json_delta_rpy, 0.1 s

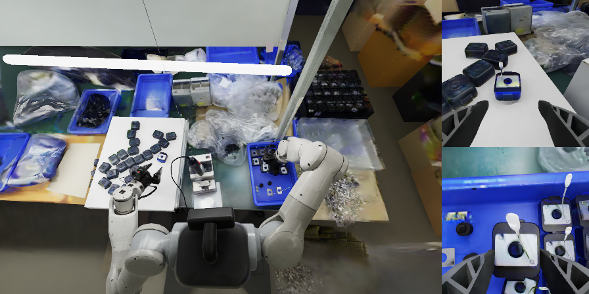R 392 -302 79, 1 28 -96, 100 -6 -1, 44. L 397 304 162, 79 -34 -51, -38 -92 3, 58. Camera -21 -28 1197, 45 -1 -89, -5 -100 -1

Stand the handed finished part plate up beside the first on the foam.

{"right": {"position": {"x": -10.9, "y": 16.1, "z": 12.4}, "rotation": {"roll": -2.1, "pitch": 1.1, "yaw": 3.0}, "grip": 0.36}, "left": {"position": {"x": -19.5, "y": -4.4, "z": 12.7}, "rotation": {"roll": -1.5, "pitch": -0.3, "yaw": -3.6}}}
